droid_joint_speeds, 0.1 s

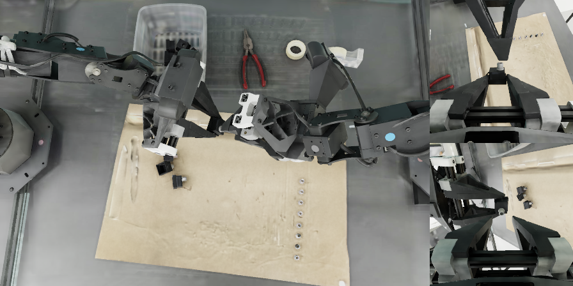R joints 9 -9 28 -40 28 142, -9 -21 225, 19 74 -64, -16 -62 -77, 27. L joints 9 -5 30 -42 26 54, 6 19 197, -19 -72 -67, -97 25 0, 25. Camera -168 -18 788, 24 5 -97, 4 -100 -4

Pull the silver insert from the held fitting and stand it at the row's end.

[-0.07, 0.16, -0.02, -0.09, -0.14, 0.08, 0.57, 0.00, 0.00, 0.00, 0.00, 0.00, 0.00, 1.00]
